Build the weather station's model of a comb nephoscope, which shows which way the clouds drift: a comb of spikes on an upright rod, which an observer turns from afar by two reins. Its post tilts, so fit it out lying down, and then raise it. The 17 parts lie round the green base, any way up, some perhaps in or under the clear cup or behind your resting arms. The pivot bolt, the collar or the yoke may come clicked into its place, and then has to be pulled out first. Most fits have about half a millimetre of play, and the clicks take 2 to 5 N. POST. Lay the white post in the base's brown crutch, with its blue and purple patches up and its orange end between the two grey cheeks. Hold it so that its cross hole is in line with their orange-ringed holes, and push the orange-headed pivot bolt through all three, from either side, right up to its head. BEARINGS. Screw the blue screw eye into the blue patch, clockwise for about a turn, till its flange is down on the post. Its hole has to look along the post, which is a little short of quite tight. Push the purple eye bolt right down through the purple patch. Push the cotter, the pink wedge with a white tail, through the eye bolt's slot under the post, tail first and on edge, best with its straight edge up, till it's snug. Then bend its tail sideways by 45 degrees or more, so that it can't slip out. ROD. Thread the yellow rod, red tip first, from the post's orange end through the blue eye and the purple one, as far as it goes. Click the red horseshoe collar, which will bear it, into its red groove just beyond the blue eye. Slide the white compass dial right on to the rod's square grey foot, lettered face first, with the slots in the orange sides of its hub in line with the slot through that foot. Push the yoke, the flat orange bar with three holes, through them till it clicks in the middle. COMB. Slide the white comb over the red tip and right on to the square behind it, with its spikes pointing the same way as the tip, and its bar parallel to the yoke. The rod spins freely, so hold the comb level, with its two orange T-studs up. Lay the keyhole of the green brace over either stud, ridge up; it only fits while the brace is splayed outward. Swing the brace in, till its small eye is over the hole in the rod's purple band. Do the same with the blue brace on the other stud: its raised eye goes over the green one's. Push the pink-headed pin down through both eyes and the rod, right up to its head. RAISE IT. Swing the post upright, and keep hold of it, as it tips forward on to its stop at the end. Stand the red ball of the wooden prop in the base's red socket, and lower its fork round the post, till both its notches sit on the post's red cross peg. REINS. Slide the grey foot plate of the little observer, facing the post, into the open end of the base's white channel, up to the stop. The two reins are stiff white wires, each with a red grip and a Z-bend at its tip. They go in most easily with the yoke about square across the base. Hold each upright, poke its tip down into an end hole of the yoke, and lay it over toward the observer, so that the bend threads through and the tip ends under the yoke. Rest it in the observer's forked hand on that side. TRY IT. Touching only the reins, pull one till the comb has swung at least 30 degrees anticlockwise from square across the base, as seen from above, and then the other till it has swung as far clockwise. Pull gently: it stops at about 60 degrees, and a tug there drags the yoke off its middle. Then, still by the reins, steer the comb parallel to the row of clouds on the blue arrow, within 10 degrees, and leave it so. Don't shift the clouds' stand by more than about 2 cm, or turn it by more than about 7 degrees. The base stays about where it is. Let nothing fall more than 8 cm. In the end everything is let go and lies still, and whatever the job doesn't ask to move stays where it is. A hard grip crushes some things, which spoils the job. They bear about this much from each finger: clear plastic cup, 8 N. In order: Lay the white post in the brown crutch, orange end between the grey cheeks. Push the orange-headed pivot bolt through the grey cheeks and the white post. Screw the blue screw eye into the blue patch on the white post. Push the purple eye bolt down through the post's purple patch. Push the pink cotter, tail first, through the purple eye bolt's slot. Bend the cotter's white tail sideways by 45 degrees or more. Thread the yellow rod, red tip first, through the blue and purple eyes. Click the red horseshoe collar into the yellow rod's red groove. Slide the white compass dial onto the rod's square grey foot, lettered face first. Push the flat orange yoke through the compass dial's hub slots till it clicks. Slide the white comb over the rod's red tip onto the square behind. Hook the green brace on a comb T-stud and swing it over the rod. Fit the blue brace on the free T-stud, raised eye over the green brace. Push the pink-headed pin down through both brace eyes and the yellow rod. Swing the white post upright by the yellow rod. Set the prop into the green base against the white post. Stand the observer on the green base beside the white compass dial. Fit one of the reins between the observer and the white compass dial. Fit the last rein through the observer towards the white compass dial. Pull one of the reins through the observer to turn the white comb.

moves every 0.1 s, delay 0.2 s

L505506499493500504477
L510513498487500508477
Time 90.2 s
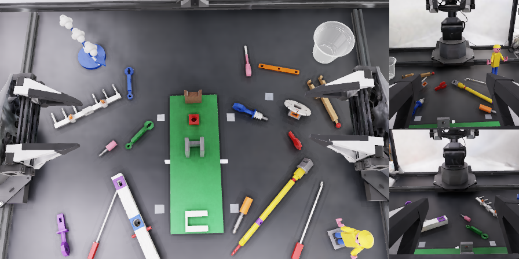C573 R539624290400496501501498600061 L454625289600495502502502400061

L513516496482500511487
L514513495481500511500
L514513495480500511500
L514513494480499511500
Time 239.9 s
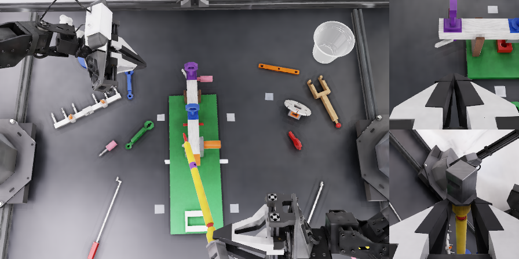C573 R505629249401514500488416553017 L469672337583556503504500400000

R502536500512502493490
R502536500513502493490
R502540500515502492490
R502535501512501493490
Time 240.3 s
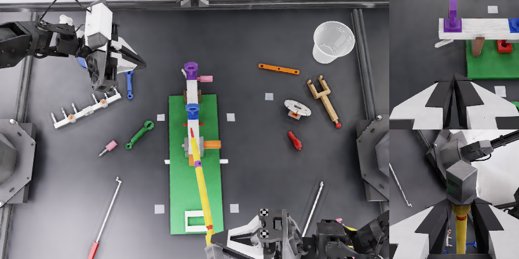C573 R505640248402521505483410539017 L469672337583556503504500400000

R503535500512501493490
R502539501515502492490
R503534501512502493490
R502533500512502493490
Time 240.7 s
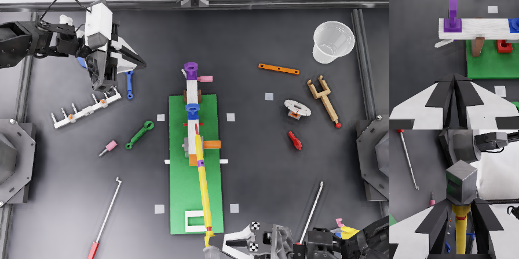C573 R505652248405528511475406523017 L469672337583556503504500400000

R501535500514502493490
R500529500511501495490
R495523502508501496490
R490519503506501497490
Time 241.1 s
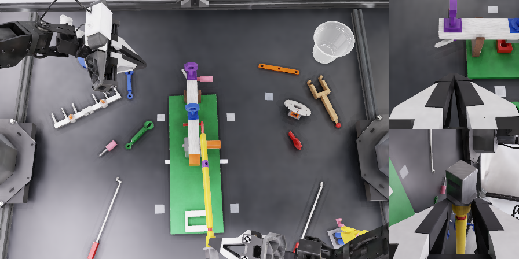C573 R505665248408534518467406507017 L469672337583556503504500400000

R488517505505502498490
R489514507504502499490
R491509508503502499490
R493503510
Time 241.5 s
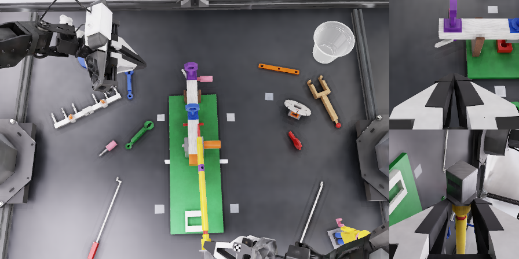C573 R503672247409536521462407498017 L469672337583556503504500400000

R495499512
R495499513
R495499514
R496501514
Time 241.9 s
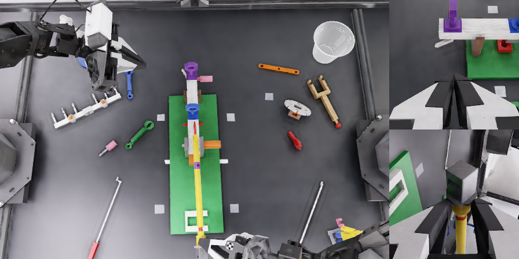C573 R501674249410537523462408496017 L469672337583556503504500400000

R497501514
R500501512
R501501510
R502502508
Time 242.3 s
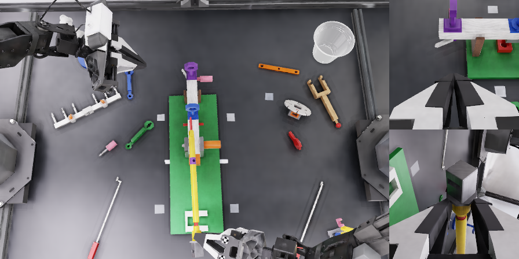C573 R499674251410536523462408496017 L469672337583556503504500400000

R502501507
R502501507
R502501507
R501500506
R500498504
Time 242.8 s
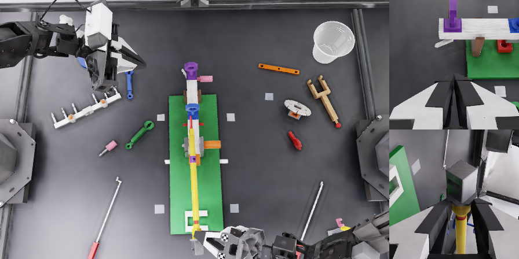C573 R499675252410536523462408496017 L469672337583556503504500400000

R500497502
R501497500
R500496500
R500497500
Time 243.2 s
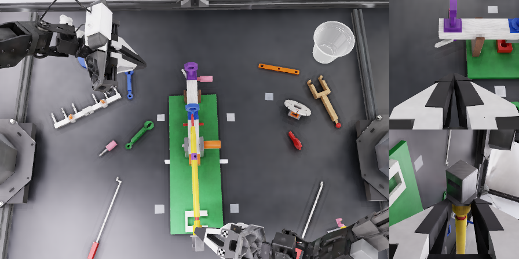C573 R499675253410537524461408496017 L469672337583556503504500400000

hold
hold
hold
hold
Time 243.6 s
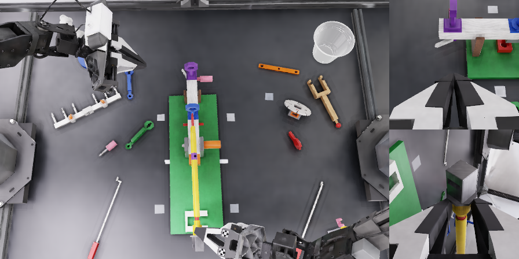C573 R499674253410537524462408497017 L469672337583556503504500400000

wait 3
R500501505
R499500509
R498500512501501501490
R499500508
R500500506
R500500507
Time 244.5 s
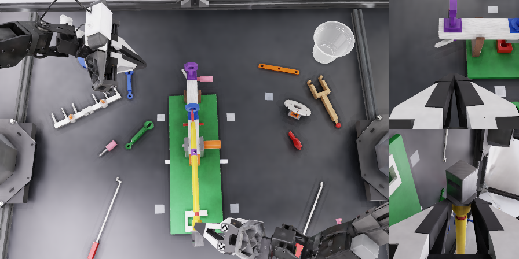C573 R499674256410536524462408497017 L469672337583556503504500400000

R499500509
R499499510
R499500507
R500500503
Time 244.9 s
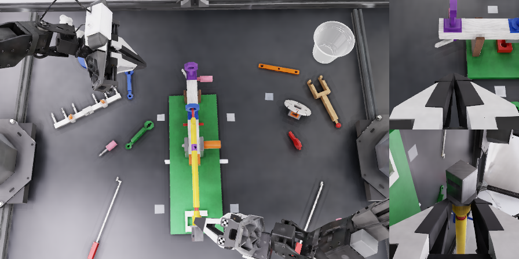C573 R499674258410536525462407497017 L469672337583556503504500400000

hold
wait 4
R499501507
R499501514
R499501521
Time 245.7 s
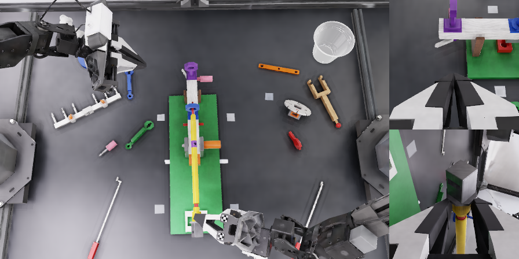C573 R499674259410536524462407497017 L469672337583556503504500400000

R499500522
R499500521
R499500520
R500500520
